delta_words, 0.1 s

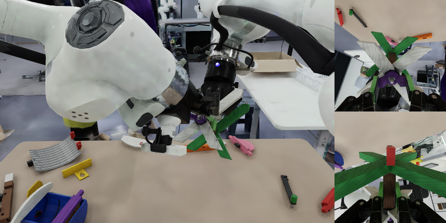R 97 301 544, -27 75 -60, 86 -9 -50, 21. L 65 253 497, 42 67 61, -89 21 40, 50. Camera 567, -1 44 90, 100 2 0

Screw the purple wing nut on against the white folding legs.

R right 0 close 21 L down 3 near 1 tipaway 0 close 41
